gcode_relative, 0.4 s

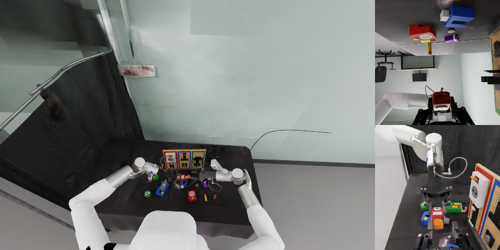R 440 -73 220, 6 98 -21, 100 -7 -1, 33. L 436 22 182, -4 -90 -43, 100 -5 0, 28. Camera -41 -64 1186, 67 5 -74, 8 -100 1

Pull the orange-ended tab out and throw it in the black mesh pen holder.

T1 G91 G1 X-0.1 Y0.8 Z0.3 A-0.1 B-0.3 C-0.2 S31.6
T2 G91 G1 X0.2 Y0.0 Z0.6 A0.0 B0.0 C0.0 S14.0
